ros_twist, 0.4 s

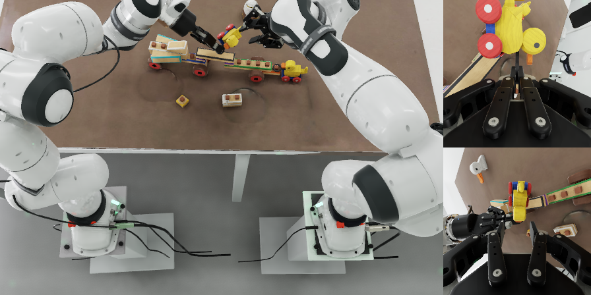R 437 -90 239, 27 63 -73, -37 -63 -68, 44. L 443 -4 162, -22 -75 -63, -65 -37 67, 6. Camera -275 -21 1153, 36 0 -93, 1 -100 0

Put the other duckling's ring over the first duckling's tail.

right_twist: {linear: {x: -0.001, y: 0.000, z: 0.000}, angular: {x: 0.00, y: 0.00, z: 0.00}}
right_gripper: {position: 0.045}
left_twist: {linear: {x: 0.000, y: 0.000, z: 0.000}, angular: {x: 0.00, y: 0.00, z: 0.00}}
left_gripper: {position: 0.000}
